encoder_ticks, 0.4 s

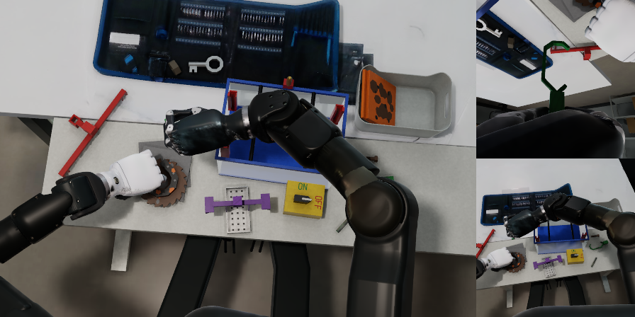R joints -101 -11 102 38 -65 -9 -55, 452 195 258, 38 62 -69, -86 51 -1, 15, tips -33 91 166, -36 132 177, -33 94 115, -52 95 112, -70 99 108. L joints -29 63 -44 -17 38 -13 -28, 362 253 30, -1 -1 -100, 62 -79 0, 23, tips 4 92 163, 5 139 176, 14 99 111, 32 102 111, 50 107 111. Camera 145 10 1279, 25 5 -97, 20 -98 0
904,1923,3211,2481,1308,1942,1427,15,-33,91,166,-36,132,177,-33,94,115,-52,95,112,-70,99,108,1713,2766,1551,1858,2484,1904,1727,23,4,92,163,5,139,176,14,99,111,32,102,111,50,107,111

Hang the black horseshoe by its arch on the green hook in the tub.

904,1923,3211,2481,1308,1942,1427,0,-33,90,167,-36,131,177,-33,94,115,-52,95,112,-70,99,108,1698,2774,1509,1865,2493,1920,1758,0,4,94,163,5,133,174,14,99,111,32,102,111,50,107,111
